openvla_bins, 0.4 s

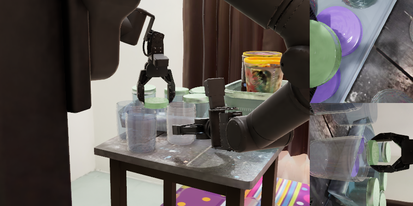R 112 69 1149, -30 4 95, 95 -8 30, 108. L 4 9 1416, 1 97 24, -98 5 -17, 89. Camera 405, 0 -97 -23

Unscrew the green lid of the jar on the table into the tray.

130 124 122 128 128 128 255 127 142 131 128 128 129 165
